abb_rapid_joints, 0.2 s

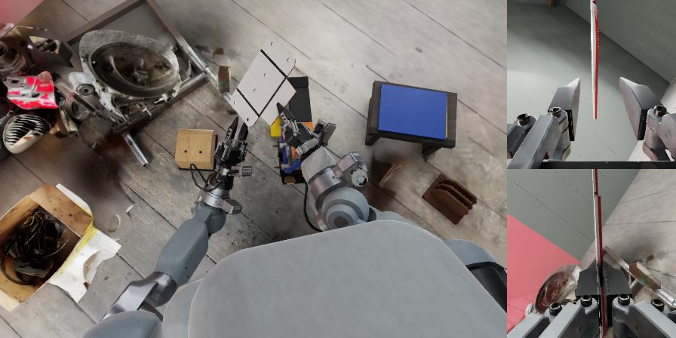R joints -83 51 -2 128 63 17 27, 431 -105 417, 95 24 -19, 4 -70 -71, 4. L joints 58 -74 18 -59 57 -28 -66, 451 -12 320, 72 -48 50, 3 -70 -71, 34. Camera 102 32 1203, 24 -5 -97, -22 -98 0
T_ROB_R: MoveAbsJ [-83.2,50.7,-2.2,128.3,62.8,17.2,27.5], vmax, fine, tool0;
T_ROB_R: g_MoveTo 4.0;
T_ROB_L: MoveAbsJ [58.5,-73.6,17.9,-59.0,57.0,-28.1,-66.0], vmax, fine, tool0;
T_ROB_L: g_MoveTo 34.1;

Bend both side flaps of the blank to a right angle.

T_ROB_R: g_MoveTo 0.0;
T_ROB_L: MoveAbsJ [56.8,-73.8,18.9,-59.5,54.9,-26.9,-64.9], vmax, fine, tool0;
T_ROB_L: g_MoveTo 33.8;
